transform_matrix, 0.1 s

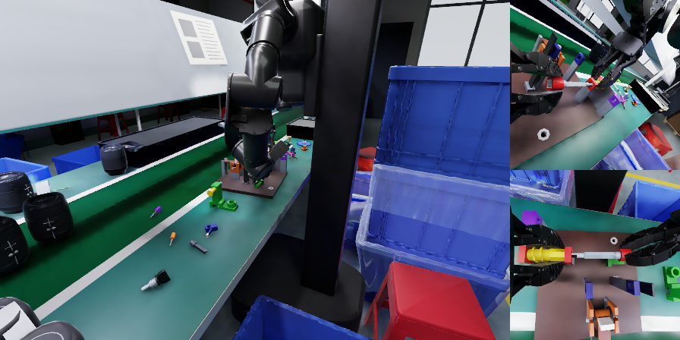R 121 -70 112, -18 23 -95, 98 11 -16, 24. L 99 77 106, 42 -83 -37, -75 -8 -66, 26. Camera -341 1039 533, 40 -83 -38, -90 -43 0
right matrix: -0.063 0.981 -0.184 0.121 0.966 0.106 0.235 -0.070 0.250 -0.163 -0.955 0.112; gripper: 0.024
left matrix: -0.518 -0.746 0.419 0.099 -0.552 -0.083 -0.830 0.077 0.653 -0.661 -0.369 0.106; gripper: 0.026

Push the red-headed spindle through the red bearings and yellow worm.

right matrix: -0.064 0.981 -0.184 0.121 0.966 0.107 0.234 -0.070 0.249 -0.163 -0.955 0.112; gripper: 0.000
left matrix: -0.521 -0.744 0.419 0.099 -0.553 -0.080 -0.829 0.073 0.650 -0.663 -0.370 0.105; gripper: 0.000
